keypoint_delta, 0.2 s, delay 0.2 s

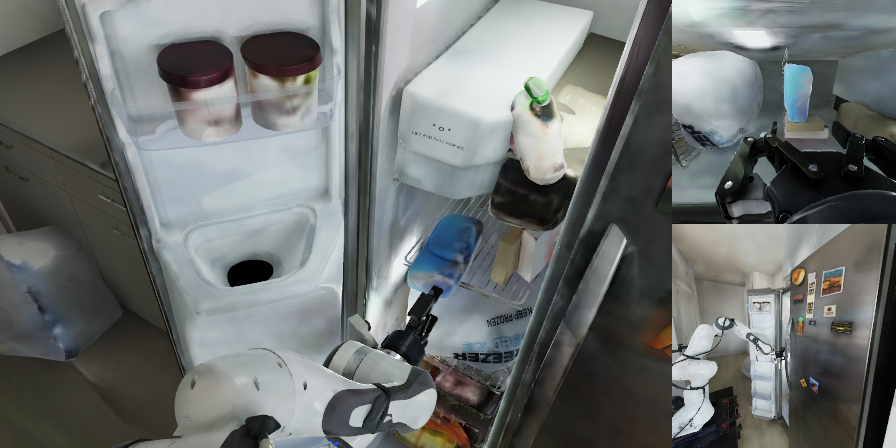R 197 880 714, 56 0 83, -1 -100 0, 82. Camera 905, 0 68 73, 100 0 0

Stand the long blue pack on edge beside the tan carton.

R499501529498499500499499499
